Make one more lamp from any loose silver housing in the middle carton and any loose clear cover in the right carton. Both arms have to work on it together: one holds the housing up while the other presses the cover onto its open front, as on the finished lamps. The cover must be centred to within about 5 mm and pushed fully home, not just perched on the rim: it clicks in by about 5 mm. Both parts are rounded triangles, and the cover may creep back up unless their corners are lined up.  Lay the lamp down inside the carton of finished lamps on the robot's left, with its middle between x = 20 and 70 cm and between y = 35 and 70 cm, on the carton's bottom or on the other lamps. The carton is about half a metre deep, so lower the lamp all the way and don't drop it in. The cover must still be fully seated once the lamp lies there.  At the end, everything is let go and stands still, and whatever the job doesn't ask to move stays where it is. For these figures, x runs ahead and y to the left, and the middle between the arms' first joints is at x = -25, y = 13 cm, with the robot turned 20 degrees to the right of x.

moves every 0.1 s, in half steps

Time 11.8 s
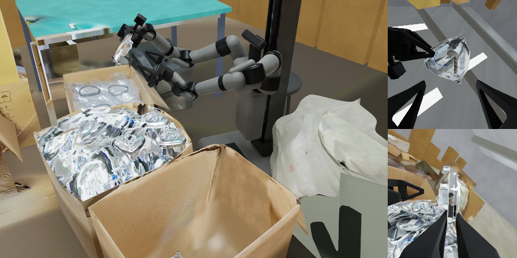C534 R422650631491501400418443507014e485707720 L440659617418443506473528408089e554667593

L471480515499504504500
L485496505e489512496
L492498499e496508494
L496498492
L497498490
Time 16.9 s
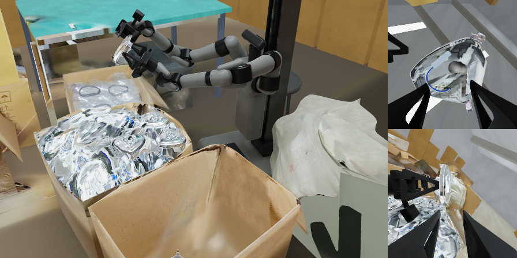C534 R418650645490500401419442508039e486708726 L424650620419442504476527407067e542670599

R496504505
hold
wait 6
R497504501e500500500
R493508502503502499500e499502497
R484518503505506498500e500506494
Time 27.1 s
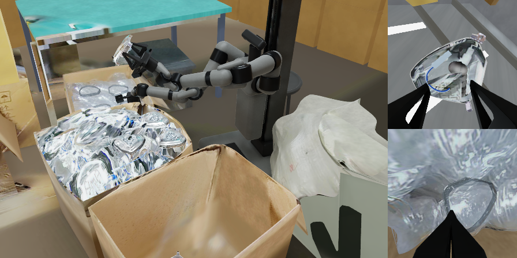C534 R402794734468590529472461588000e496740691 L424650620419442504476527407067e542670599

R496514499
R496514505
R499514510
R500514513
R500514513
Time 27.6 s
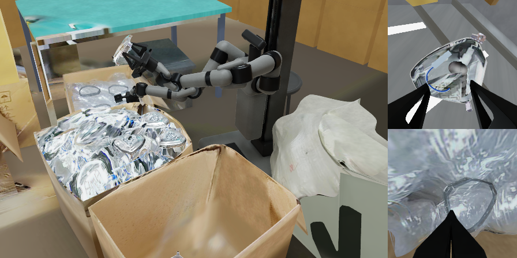C534 R400794734467590528471462588000e495739693 L424650620419442504476527407067e542670599

R500514517
R502514518
R502514520
R503514520
R503514522
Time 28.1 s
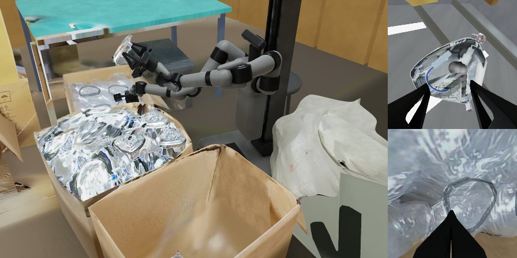C534 R398794737467590528470462588000e494738696 L424650620419442504476527407067e542670599

R503514520
R505514517
R507514511
R508514507
R508514507
R508514507
R508514507
R508514507
R508514507
R508514507
R508514507
R508514507
R508514507
R508514507
R504494501500502500500
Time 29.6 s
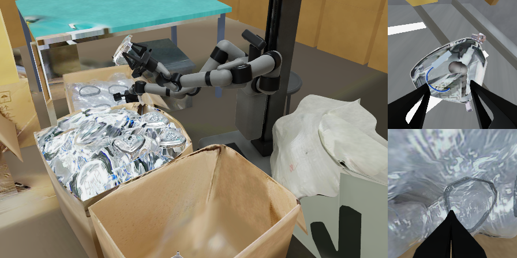C534 R398794739467590528470462588000e493737697 L424650620419442504476527407067e542670599

R501476496
R505478485
R502480475
R497480478
R489488490502500507500
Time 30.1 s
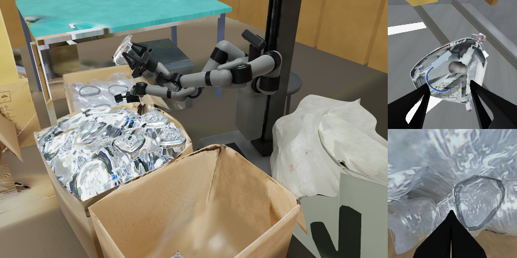C534 R401795734469591526470465589000e495739693 L424650620419442504476527407067e542670599

R482488498501500509500
R478488501503498510500
R480486503504498508500
R483492505502498505500
R487494506
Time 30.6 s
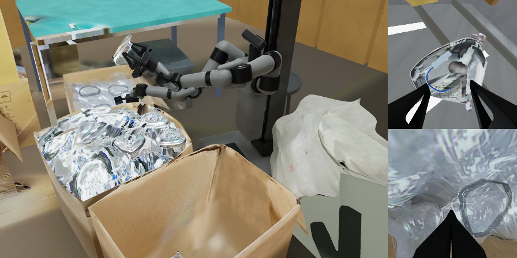C534 R400797733467591524470465589000e495739694 L424650620419442504476527407067e542670599

R487488508504500506500
R487486508505500504500
R489486507
R489486507
R491486507
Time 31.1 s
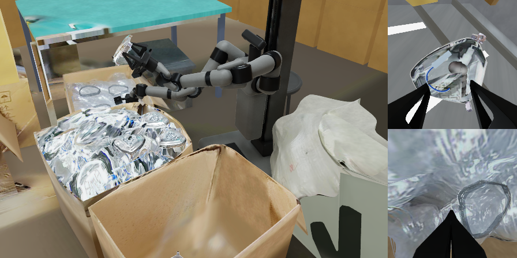C534 R399797733466591525471464589000e494738694 L424650620419442504476527407067e542670599

R491486507
R491486507
R491486507
R493488502
R494490498
R494490498
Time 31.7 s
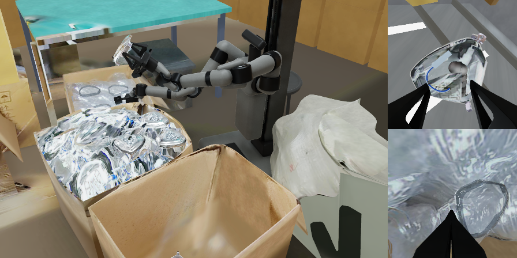C534 R399797734466590526471463588000e494738695 L424650620419442504476527407067e542670599

R496492499
R498494499
hold
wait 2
R499504504
R497506508
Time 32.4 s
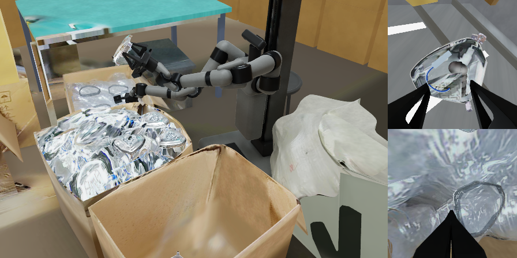C534 R398796734465590526471463588000e494738695 L424650620419442504476527407067e542670599

R497506509
R497504516
R495502515
R495500515
R497502514
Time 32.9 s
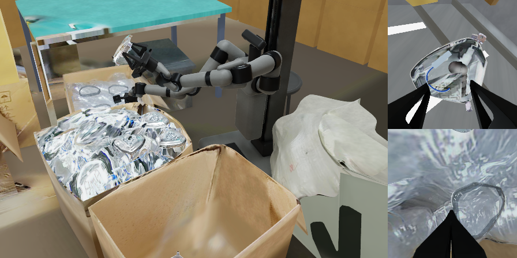C534 R397796736465590525470464588000e493737697 L424650620419442504476527407067e542670599

R497500520
R499500521
R502500520
R502500520
R503500520
